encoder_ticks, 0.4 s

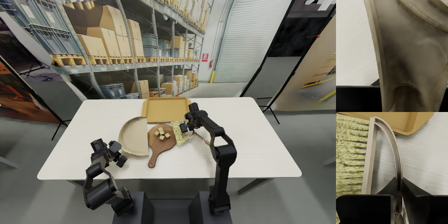R joints 10 114 85 -40 3 -9, 453 -155 67, 37 1 -93, 29 -95 11, 4. L joints 34 83 34 -11 17 62, 286 356 29, 56 3 -83, -44 -83 -33, 9. Camera -99 7 836, 68 1 -74, 0 -100 -2
2162,3343,3020,1592,2084,1949,4,2435,2993,2435,1928,2236,2757,9

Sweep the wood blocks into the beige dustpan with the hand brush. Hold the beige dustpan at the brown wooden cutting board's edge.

2180,3339,3013,1601,2102,1977,0,2421,2987,2430,1933,2228,2743,0
